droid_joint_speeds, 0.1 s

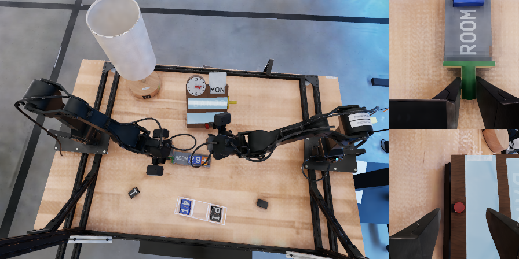R joints 7 109 58 0 38 -26, 56 -16 85, 56 56 -61, 70 7 71, 45. L joints -11 92 36 -10 -5 -9, -50 150 22, 0 -41 -91, -100 3 -1, 14. Camera -241 29 905, 34 2 -94, 7 -100 0

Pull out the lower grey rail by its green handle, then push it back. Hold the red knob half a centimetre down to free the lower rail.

[0.00, 0.00, 0.00, 0.00, 0.00, 0.00, 0.43, 0.00, 0.05, 0.00, 0.05, 0.00, 0.00, 1.00]
